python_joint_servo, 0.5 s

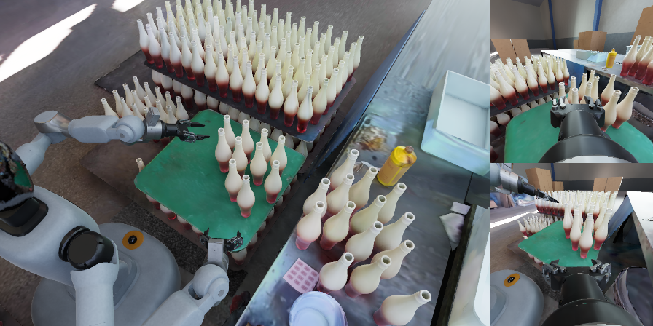R joints -145 50 111 123 57 -30 -46, 296 -445 199, 74 31 -59, 38 -93 -1, 102. L joints -16 -72 45 -97 -99 33 -41, 606 -202 301, 67 -61 -42, -68 -74 0, 63. Camera -108 -730 1271, 53 26 -81, 43 -90 0
right.servo_j([-2.526, 0.867, 1.943, 2.146, 0.995, -0.518, -0.805])
right.gripper.move(0.102)
left.servo_j([-0.280, -1.252, 0.784, -1.696, -1.726, 0.573, -0.712])
left.gripper.move(0.063)

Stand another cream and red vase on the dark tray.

left.servo_j([-0.307, -1.305, 0.843, -1.601, -1.710, 0.524, -0.658])
left.gripper.move(0.064)
